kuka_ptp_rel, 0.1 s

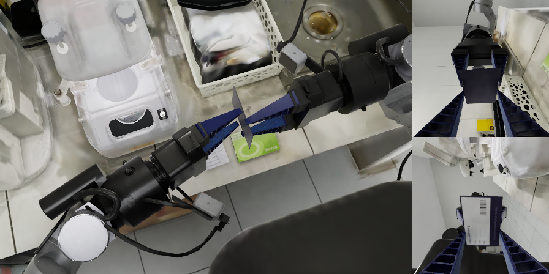R joints -21 -37 -1 -91 -127 88 -80, 318 -92 170, 0 100 0, 0 0 -100, 55. L joints -20 43 -35 -122 106 20 -116, 332 -74 170, 27 -96 -1, 0 1 -100, 55. Camera 142 39 724, 31 -10 -95, -31 -95 0

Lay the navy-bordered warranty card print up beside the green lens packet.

R: GRIP(48.0)
L: PTP_REL {A1 0.13, A2 -0.08, A3 -0.07, A4 -0.08, A5 -0.13, A6 -0.10, A7 0.03}
L: GRIP(72.9)
